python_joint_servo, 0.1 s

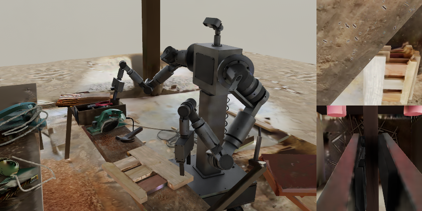R joints 121 -45 -62 -92 26 121 -20, 516 -660 169, 31 4 -95, 13 -99 0, 8. L joints 50 59 -76 -109 -43 144 -1, 408 548 177, -5 3 -100, -68 -73 1, 96. Camera 939 1617 935, -32 -88 -34, -94 34 0
right.servo_j([2.108, -0.786, -1.086, -1.612, 0.445, 2.113, -0.348])
right.gripper.move(0.008)
left.servo_j([0.878, 1.037, -1.332, -1.909, -0.756, 2.514, -0.010])
left.gripper.move(0.096)

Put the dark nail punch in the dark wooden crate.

right.servo_j([2.012, -0.828, -1.068, -1.566, 0.435, 1.975, -0.360])
right.gripper.move(0.000)
